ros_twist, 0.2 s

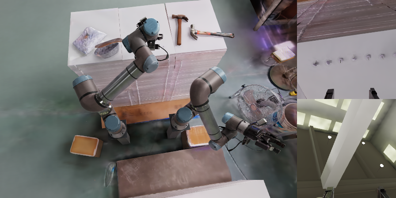R -333 -644 1205, -72 -50 47, 35 -86 -38, 62. L 417 -66 1254, 53 -7 -84, 14 99 1, 51. Camera -340 44 2097, 38 -5 -92, -12 -99 0

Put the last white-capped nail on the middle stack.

right_twist: {linear: {x: 0.000, y: 0.000, z: 0.000}, angular: {x: 0.00, y: 0.00, z: 0.00}}
right_gripper: {position: 0.062}
left_twist: {linear: {x: 0.000, y: -0.002, z: 0.000}, angular: {x: 0.01, y: 0.00, z: -0.01}}
left_gripper: {position: 0.051}
